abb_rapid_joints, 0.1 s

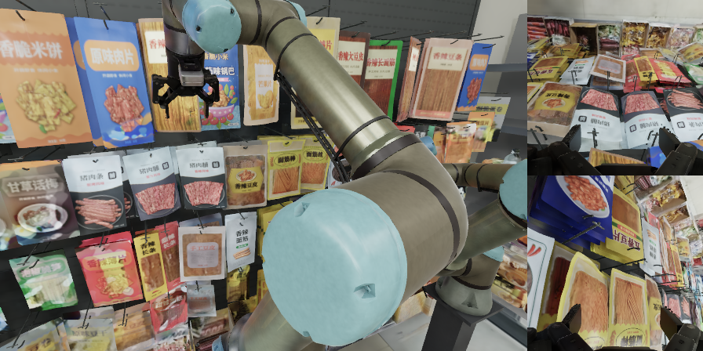R joints 69 -126 143 -143 -33 -49, 395 -76 962, 59 68 -44, -76 65 0, 87. L joints 103 -117 80 -83 -96 10, 307 485 1229, 51 1 -86, -2 100 0, 88. Camera -380 558 1317, 87 -35 -35, -38 -93 0
T_ROB_R: MoveAbsJ [69.5,-126.4,143.1,-142.5,-32.6,-49.4], vmax, fine, tool0;
T_ROB_R: g_MoveTo 87.1;
T_ROB_L: MoveAbsJ [102.5,-117.3,79.8,-83.3,-96.2,10.4], vmax, fine, tool0;
T_ROB_L: g_MoveTo 87.6;

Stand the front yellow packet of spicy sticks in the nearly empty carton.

T_ROB_R: MoveAbsJ [69.6,-126.4,143.0,-142.7,-32.7,-49.3], vmax, fine, tool0;
